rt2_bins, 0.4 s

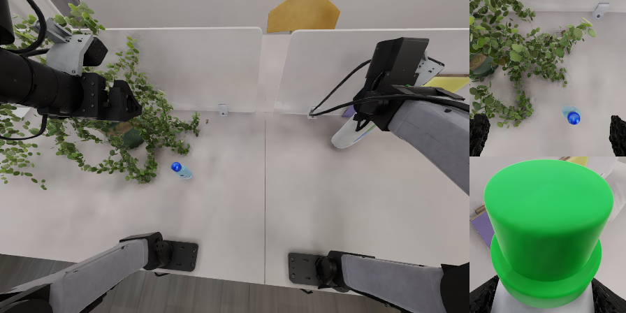R 420 -363 204, 54 -68 -49, -78 -63 1, 58. L 276 271 303, 48 -2 -88, -2 -100 1, 94. Camera 65 -3 549, 43 8 -90, 8 -100 -5

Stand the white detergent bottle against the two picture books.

0 124 98 122 127 136 174 206 128 128 128 128 128 128 0
